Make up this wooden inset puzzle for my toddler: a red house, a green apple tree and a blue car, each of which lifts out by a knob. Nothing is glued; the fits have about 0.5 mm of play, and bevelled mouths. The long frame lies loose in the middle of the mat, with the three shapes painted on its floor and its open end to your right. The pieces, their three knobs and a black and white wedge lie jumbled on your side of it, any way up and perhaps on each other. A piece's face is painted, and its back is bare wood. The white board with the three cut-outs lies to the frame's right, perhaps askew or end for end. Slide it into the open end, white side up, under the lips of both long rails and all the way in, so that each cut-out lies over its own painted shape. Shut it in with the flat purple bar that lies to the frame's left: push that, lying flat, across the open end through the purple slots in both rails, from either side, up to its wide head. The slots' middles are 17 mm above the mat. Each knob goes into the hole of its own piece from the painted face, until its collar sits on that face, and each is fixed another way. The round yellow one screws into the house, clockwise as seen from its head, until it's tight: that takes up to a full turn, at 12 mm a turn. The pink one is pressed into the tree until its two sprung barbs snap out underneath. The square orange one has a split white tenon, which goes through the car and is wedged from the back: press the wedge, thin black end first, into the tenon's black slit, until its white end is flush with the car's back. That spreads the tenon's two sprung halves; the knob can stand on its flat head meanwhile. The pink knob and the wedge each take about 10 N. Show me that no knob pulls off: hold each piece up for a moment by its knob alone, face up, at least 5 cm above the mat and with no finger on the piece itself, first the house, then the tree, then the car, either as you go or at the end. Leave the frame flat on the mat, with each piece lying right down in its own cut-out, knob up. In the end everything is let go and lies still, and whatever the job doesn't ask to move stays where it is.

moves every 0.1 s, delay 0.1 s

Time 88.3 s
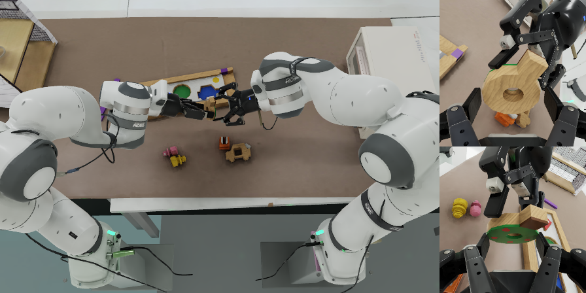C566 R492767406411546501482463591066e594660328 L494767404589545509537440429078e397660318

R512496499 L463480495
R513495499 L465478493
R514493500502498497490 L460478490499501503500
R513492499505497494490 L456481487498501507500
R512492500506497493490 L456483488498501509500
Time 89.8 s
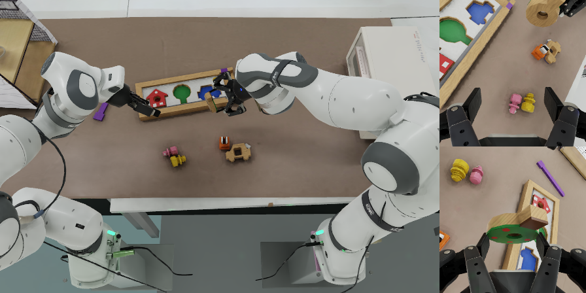C566 R493765414431573506456451575066e593660326 L445757400560580505559460430078e384663286

R483512515508493485490 L447494489498499519500
R484512515508492486490 L447493490498498520500
R483512515508492485490 L446492491498498520500
R483512516508491485490 L446490492498498520500
R484511515507492486490 L450490493498498519500
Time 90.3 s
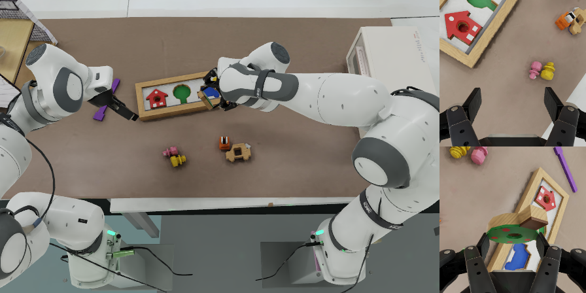C566 R489767418444583509441453566066e589662330 L428757396543590504566472430078e387665278

R482511516507491485490 L450490493498498519500
R482512517508490483490 L449490493498498520500
R485512514506491486490 L458491494498498517500
R485513515505490484490 L459491494498498516500
R486514517505488481490 L458491494498498516500
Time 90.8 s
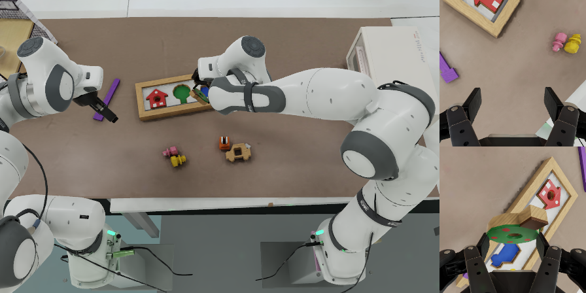C566 R483768422460591515426459553066e583664335 L411755394522597502571486431078e391667274

R485514520506486479490 L458491494498498516500
R482515522507484479490 L460490494498498515500
R482516522509482483490 L467490495499498513500
R482518522510480486490 L472491495499498511500
R485519520512478490490 L475492495499498510500
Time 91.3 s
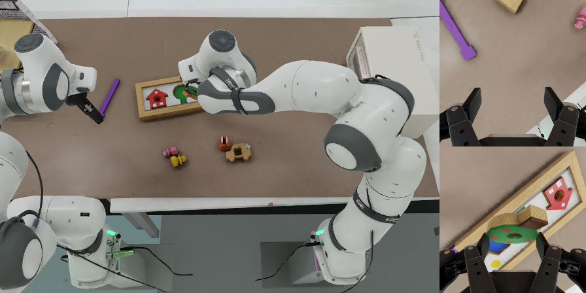C566 R478770428476595519412470536066e577668340 L401754393510600501572494431078e394667273

R488518518513475493490 L477492495499497510500
R489517518515474496490 L481492496499497508500
R489516517516474497490 L486492496499497507500
R491517515516474497490 L489493496499498505500
R493518514517475497490 L490493496499498505500
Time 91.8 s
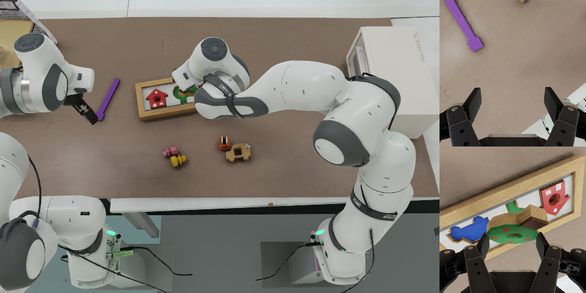C566 R472773434473592529405470506066e573671344 L397754392504600501572497431078e395668273

R493519513517475496490 L490493497499498505500
R493519512517475496490 L490493497499498505500
R493519512518475495490 L492493498500498504500
R493518512518476495490 L495495498
R493518512518477494490 L497498499
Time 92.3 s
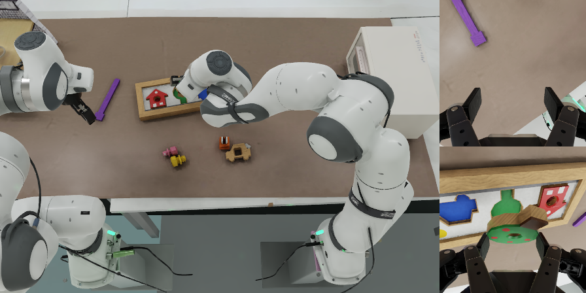C566 R468776438464585539408473473066e571674348 L395752392500600500573500432078e396668272

R493518512518478494490
R493517511518480493490
R493517510517481493490 L501502500
R492516508516483493490 L501502500
R492514508515485494490 L501502500
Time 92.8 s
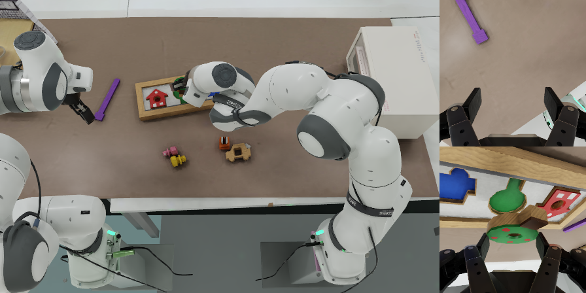C566 R465779442457577547416484449066e567677350 L394752391499600500574501432078e397668272

R492512508513487494490 L501502500
R492511509512488494490 L501502500
R492513509511489494490 L501502500
R493516509510490495490 L501502500
R495519508508492495490 L501502500
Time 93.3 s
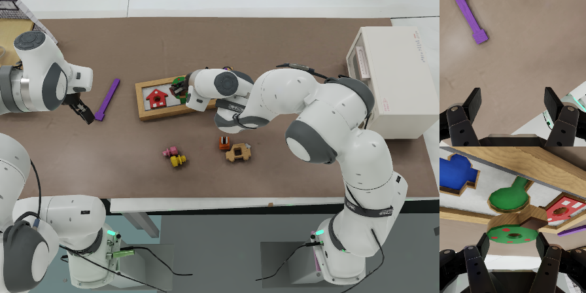C566 R463781443453572551422493438066e561680349 L394752391499600500574501432078e397668272

R495521506507493495490 L501502500
R496517506506494496490
R496514505505495496490
R497513505505496496490
R497513505504496496490
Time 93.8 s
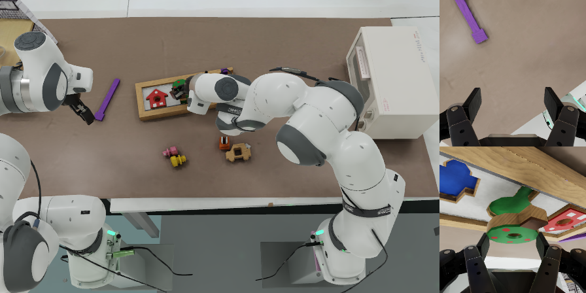C566 R463786444453571552424496435066e557683349 L394752391499600500574500432078e397668272

R497511505504496497490
R497512505504497497490
R497512505504497497490
R497510505504497497490
R496508504504497498490
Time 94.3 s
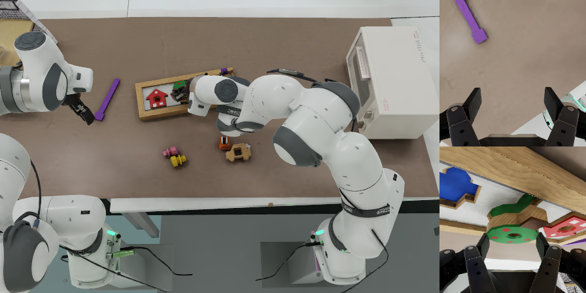C566 R463789444453572552424498435066e555685349 L394752391499600500574500432078e397668272

R497506505503498498490
R497505505503498498490
R497504505503498498490
R497504505503498498490
R498504504503498498490
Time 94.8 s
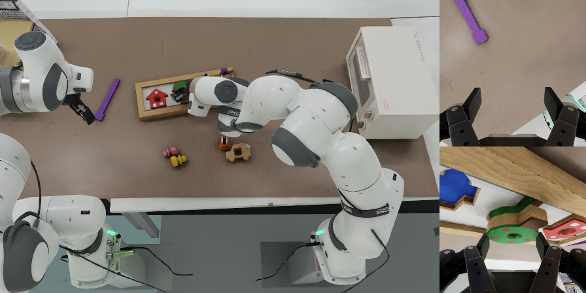C566 R462790444453571552425498434066e554686349 L394752391499600500573501432078e397668272

R498504503502498498490
R499502502
hold
hold
R501498500
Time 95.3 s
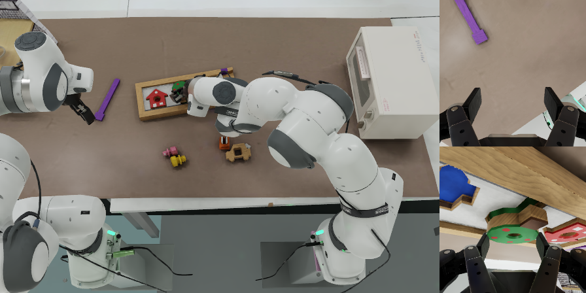C566 R462791445453571553426501433066e553687349 L394752391499600500573501432078e397668272

R502499500
R502499500
R502499500
hold
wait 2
R500499498
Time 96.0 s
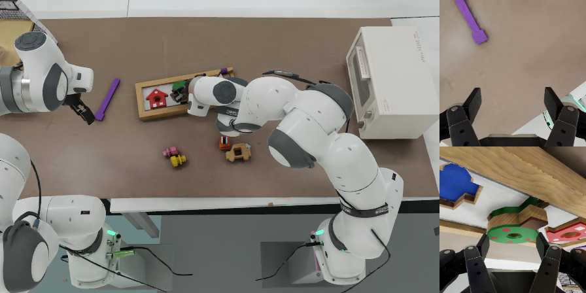C566 R462791446453571553426501433066e553687349 L394752391499600500573501432078e397668272

R500499498
R500499498
hold
hold
hold
hold
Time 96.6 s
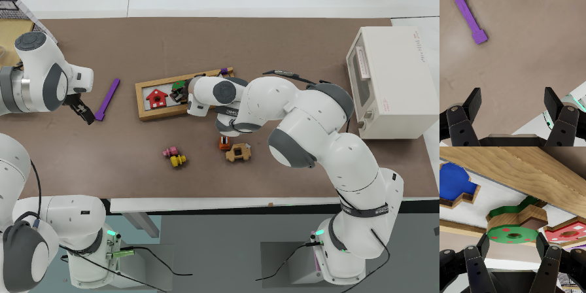C566 R461791445453571553426501433066e553687350 L394752391499600500573501432078e397668272

R502501499
R502501499
R502501499
R501502500
R500503501
R500504501
R500505501
R500506501
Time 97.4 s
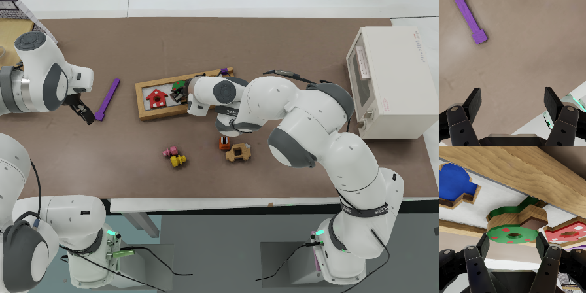C566 R462791445453571552426501433066e553687350 L394752391500600500573500432078e397668272

R500507501
R499508501
R499508501
R499511501
R500513501
R500514500
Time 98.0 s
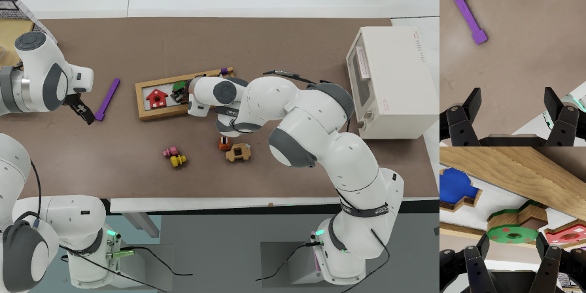C566 R462792445453572552426501433066e553687350 L394752391500600500573500432078e397668272

R499512501
R498510501
R497508502
R497506502
R497506502
R497506502
R497506502
R497506502
R497506502
R497505502
R497505502
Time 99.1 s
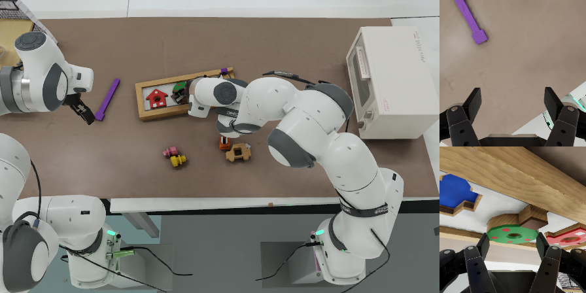C566 R462793445453571552426501433066e553688350 L394752391500600500573500432078e397668272

R498504502
R498500502
R499498502
R499498501
R499498501
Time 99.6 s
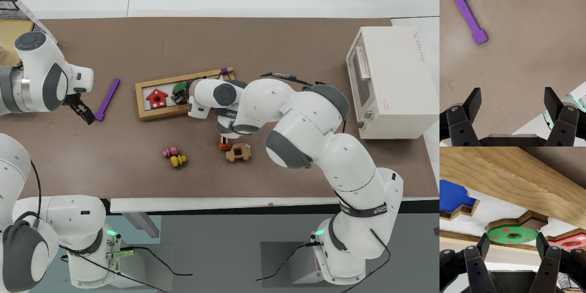C566 R462795445453571552426501432066e551689350 L394752391500600500573500432078e397668272

R499498501500501501514
R499498501500501501510
R499498501500501501510
R499498501
hold
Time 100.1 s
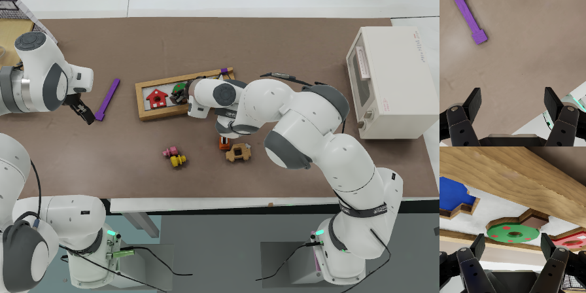C566 R462794446453571553426501433075e551689350 L394752391500600500573500432078e397668272

hold
hold
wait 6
R504495495
R508490491
R515481481498501500500
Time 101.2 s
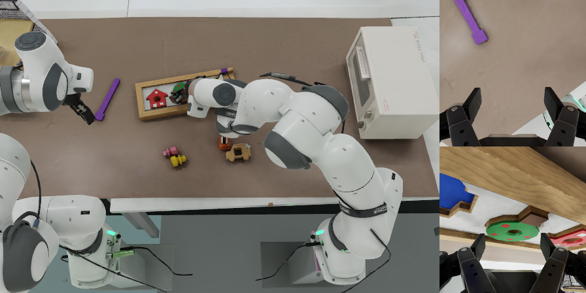C566 R461794446453570553426501433075e551689349 L394752391500600500573500432078e397668272

R522472470497503501500
R521474463492508503500
R517480457488513506500
R513490455485517507500
R512497457483519507500
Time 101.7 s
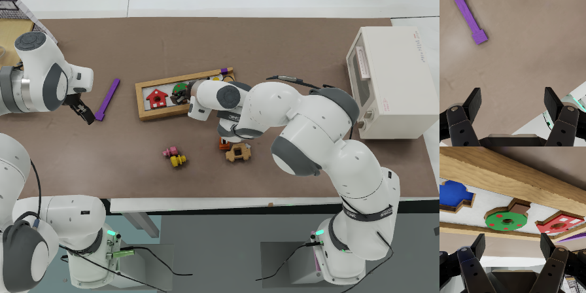C566 R464787438453570553421492439075e554682342 L394752391500600500573500432078e397668272

R511500458483520506500
R511500460483520506500
R511498461483521506500
R511498460483521506500
R511498460483521506500
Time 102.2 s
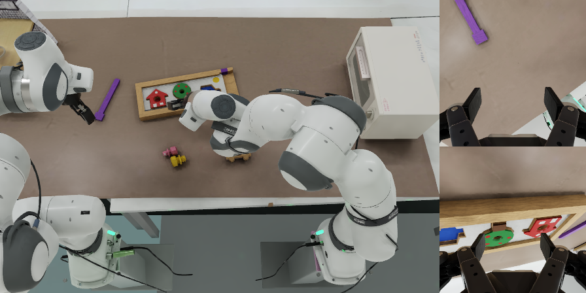C566 R464786426458575550410473465075e556677333 L394752392500600500573500432078e397668272

R510498459484521507500
R510499459484522507500
R510500459484522506500
R510501459484522506500
R510500460484522506500
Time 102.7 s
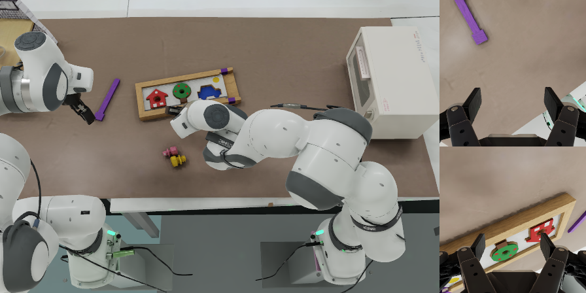C566 R465785413463580548409459497075e557674323 L394752392500600500574500432078e397668272

R510500460484522506500
R510501460484522506500
R510501459484522506500
R510502459484522505500
R510502459485522505500
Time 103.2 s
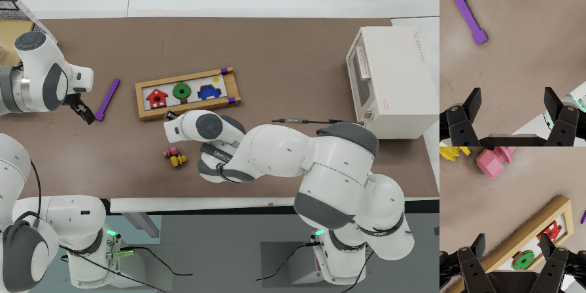C566 R465785400469584545419452533075e559672312 L394752392500600500574500432078e397668272

R509502459485522505500
R509503460485523505500
R509504460485523505500
R509504462486522504500
R509504464487521504500
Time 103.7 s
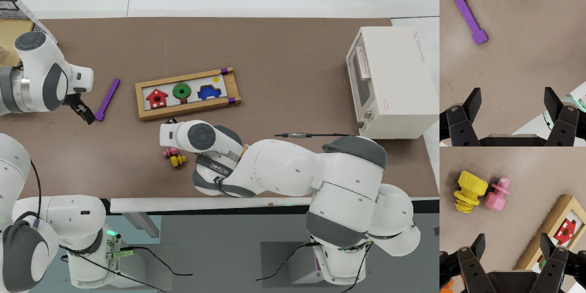C566 R465784389473587541436452560075e562670305 L394752392500600500574500432078e397668272

R509505467488520503500
R509506470489519502500
R509506479492513500500
R508506482493511500500e507496500
R508506484494511500500e506497500
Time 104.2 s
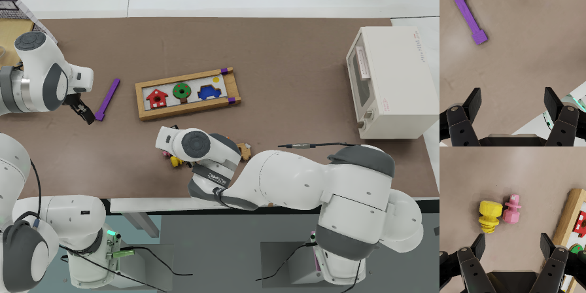C566 R466783379477590537455456578075e565670299 L394752392500600500574500432078e397668272

R508506487495509499500
R508505487495507498500
R508505488496506498500
R508505488496506498500
R507505488496507498500
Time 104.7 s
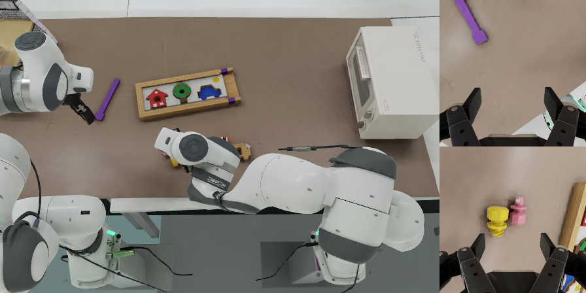C566 R466783375478591536465459584075e566669298 L394752392500600500574500432078e397668272

R507505487495507498500
R507505488495507498500
R507505491496505498500
R506504493497503498500
R506504495498502497500
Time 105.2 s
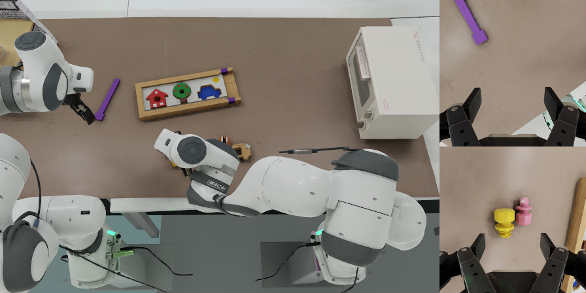C566 R466784372479592534471461587075e567669297 L394752392500600500574500432078e397668272

R506505496498501497500
R506505496498501497500
R506505497498501497500
R505504497498500497500
R503502498
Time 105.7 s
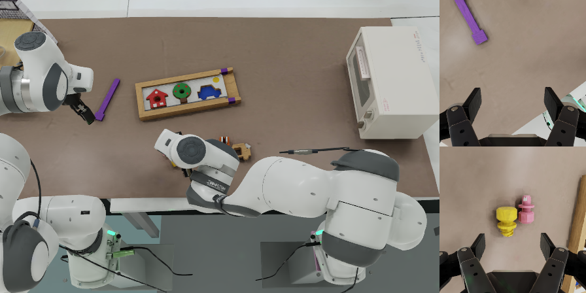C566 R468784371481592534472462588075e567669297 L394752392500600500574500432078e397668272

R500501498
hold
R498499499
hold
hold
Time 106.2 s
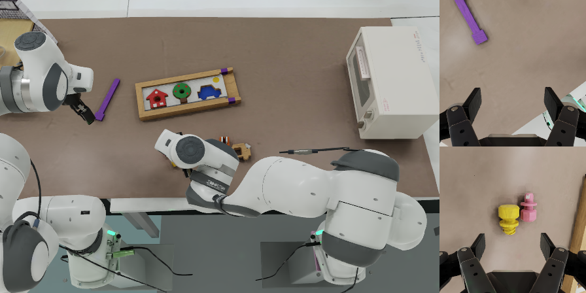C566 R468785371483593533471463588075e567669297 L394752392500600500574500432078e397668272

hold
hold
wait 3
R500505502500500500466
R500510503500501500466
R499517504500501501468
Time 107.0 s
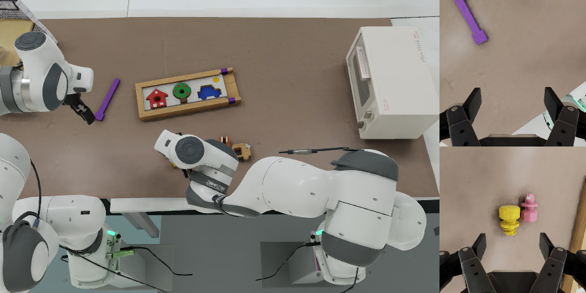C566 R468786371483593533471464589058e566669297 L394752392500600500574500432078e397668272

R497520506501501501484
R496516507
R496515509503500501500
R496514510504500501500
R496513510504500501500
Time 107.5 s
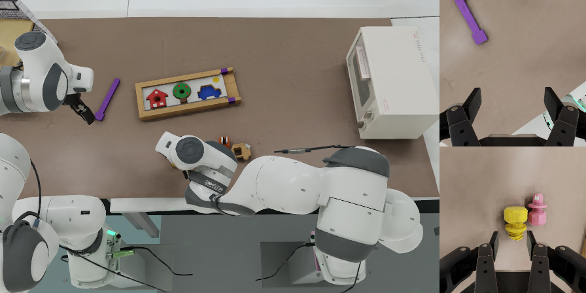C566 R468791371483594530472466590041e563671299 L394752392500600500574500432078e397668272

R496512510504500501500
R496512510504500501500
R495511510504500501500
R496509510504500501500
R496509510504500501500
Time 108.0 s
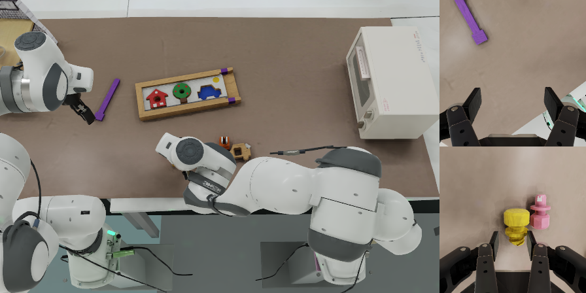C566 R467795372483594530472466590041e561672299 L394752392500600500574500432078e397668272

R496509510504500501500
R497507508504500501500
R497505508504500500500
R498504507504500500500
R498503506503500501500
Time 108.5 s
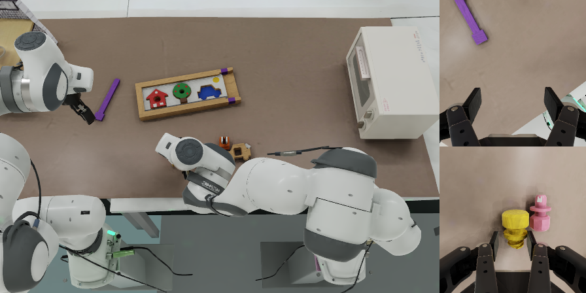C566 R467796373483594531472465590042e559673299 L394752392500600500574500432078e397668272

R498504506503500501500
R498503506503500500500
R499503504
R499501503
R499500501
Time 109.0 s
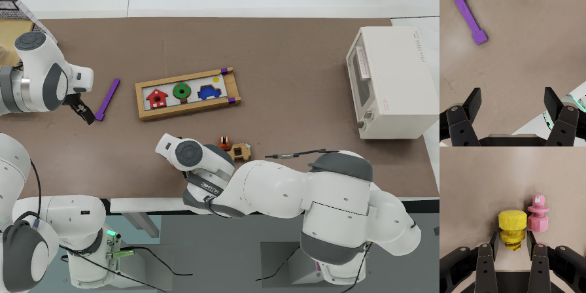C566 R467797374483593533472463589042e558674298 L394752391500600500574500432078e397668272

hold
R500498499
R500498498
R501499498
R501499498
R501499498
R501499498
R501499498
R501499498
R501499498
R501499498
R501499498
R501499498
R501499498
R501499499
hold
R502500499
R502501500
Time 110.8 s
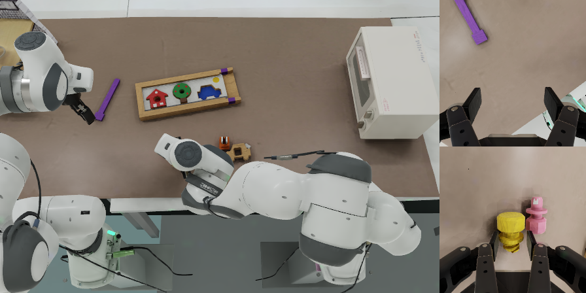C566 R466797374483593534472463588042e557675298 L394752391500600500574500432078e397668272

R502501499
R503501500
R502501500500500500460 L505500501499496498480
R502501499500500500460 L510499502499492497480
R501500499500500500461 L515499503499488496481
R500500499500500500467 L518499504498486495500
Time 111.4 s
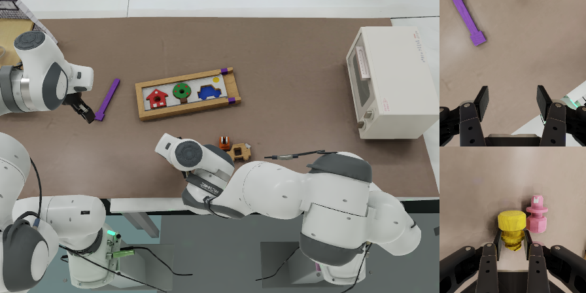C566 R466797374483593534472463589033e557675298 L396752392502600500575498434060e397668272

R500500500500500500467 L524499504497481494500
R500500500500500500467 L529498505497477493500
R500494500 L533498506496475493500
R500487500 L534498507495474492500
R502473502499500502490 L533498507494474492500
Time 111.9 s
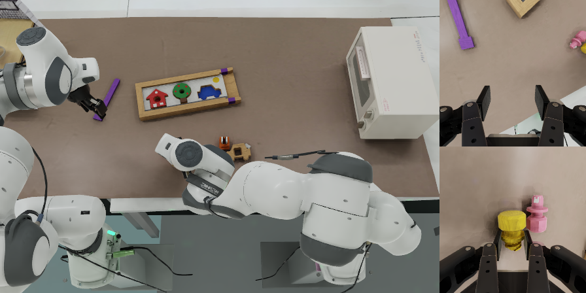C566 R466796374483593534472463589033e559674298 L407751394514599498589487457058e397667275

R503462503498501503490 L532498507493474493500
R504468502497500502490 L522499505495480495500
R511472508493501507490 L522499505494480495500
R516476516489502511490 L524498505493478494500
R522477523486502515490 L529498506492476493500
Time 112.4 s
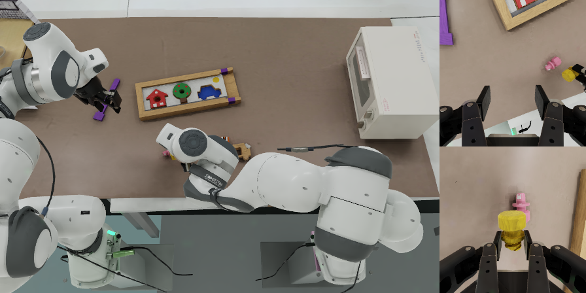C566 R468786376479593531477465591033e566669301 L417750396523597497595477480058e398665279

R523476526484501519490 L531498507491475493500
R522476525483501521490 L531498507490474494500
R520475524482501522490 L531499508489474494500
R518473524482501523490 L531499508489474494500
R517472524482501523490 L530499509488474493500
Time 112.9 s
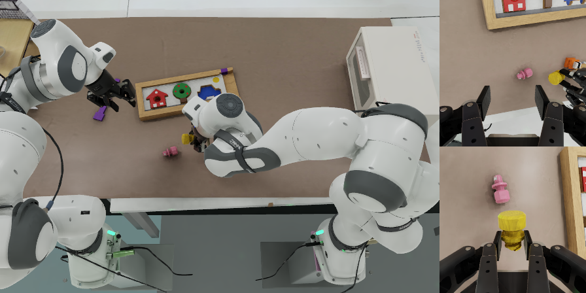C566 R479780388462592513490482598033e585662324 L431749398536593494593465515058e399664284

R515472524483501522490e571506560 L530499509488474493500
R514472524484501522490e568512553 L530499510488474494500
R513473523486501520490 L530499510487475494500
R513474522487501517490 L530500510487475494500
R512476520488501515490 L530500511486475494500
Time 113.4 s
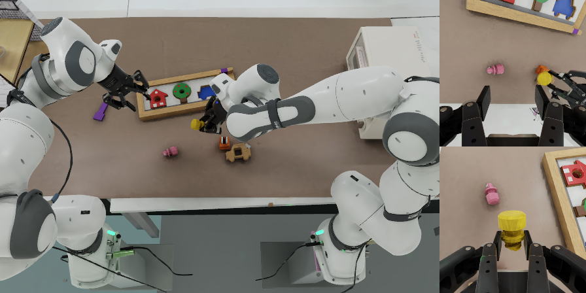C566 R486774396445583497496500600033e605664342 L442747400547588492581461544058e399662288

R510476520489501514490 L530500512485475494500
R508477520491500512490 L530500512485476495500
R507477520493500511490 L531500512484476495500
R505478519495500509490 L531501512484477495500
R504480517497500508490 L531501511483477495500
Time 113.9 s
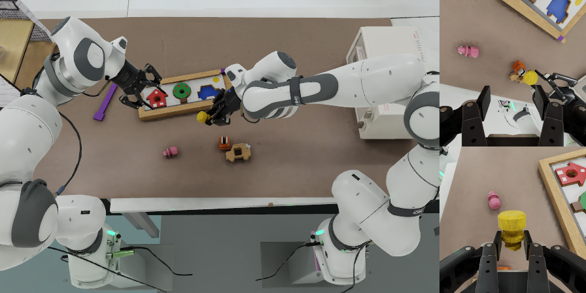C566 R490771400435575487497515599033e618669352 L455746402557581490561465571058e400661294

R503482516498500507490 L530501511483478495500
R503483516498500506490 L530501511483478495500
R502484516499500505490 L528501510484480495500
R502485515500500504490 L526501509485482496500
R501485514501500504490 L526504508486484497500
